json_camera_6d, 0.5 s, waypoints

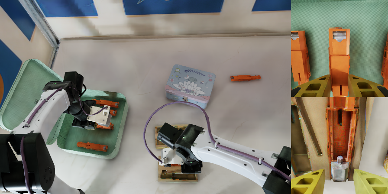R 162 230 795, 19 47 86, 2 -88 47, 31. L -192 96 865, 28 45 85, -18 89 -42, 18. Camera 856, -10 -45 -89
{"right": {"position": [0.162, 0.230, 0.795], "rotation": [-0.981, 0.073, 0.178, 0.020, -0.880, 0.474], "gripper": 0.031}, "left": {"position": [-0.192, 0.096, 0.865], "rotation": [0.943, 0.039, -0.331, -0.183, 0.891, -0.417], "gripper": 0.018}}

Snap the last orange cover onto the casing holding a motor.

{"right": {"position": [0.168, 0.203, 0.758], "rotation": [-0.981, 0.066, 0.183, 0.029, -0.881, 0.473], "gripper": 0.047}, "left": {"position": [-0.197, 0.100, 0.844], "rotation": [0.943, 0.038, -0.331, -0.184, 0.887, -0.423], "gripper": 0.004}}
